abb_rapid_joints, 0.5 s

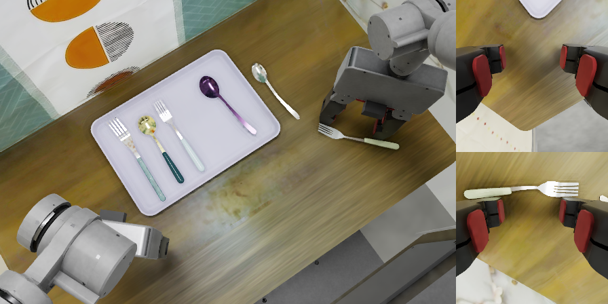R joints 42 112 82 93 -147 -45 37, 326 -301 18, -1 2 -100, 78 63 0, 106. L joints -62 84 -146 108 30 64 -24, 372 268 97, 0 1 -100, -70 -71 -1, 106. Camera 222 128 1032, 20 -14 -97, -56 -83 0
T_ROB_R: MoveAbsJ [42.2,112.4,81.6,92.6,-147.1,-45.0,36.9], vmax, fine, tool0;
T_ROB_R: g_MoveTo 106.0;
T_ROB_L: MoveAbsJ [-61.7,83.6,-145.7,107.8,30.3,63.9,-23.8], vmax, fine, tool0;
T_ROB_L: g_MoveTo 106.0;

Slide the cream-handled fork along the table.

T_ROB_R: MoveAbsJ [44.9,113.0,85.2,96.5,-146.5,-42.8,55.5], vmax, fine, tool0;
T_ROB_R: g_MoveTo 105.9;
T_ROB_L: g_MoveTo 105.9;
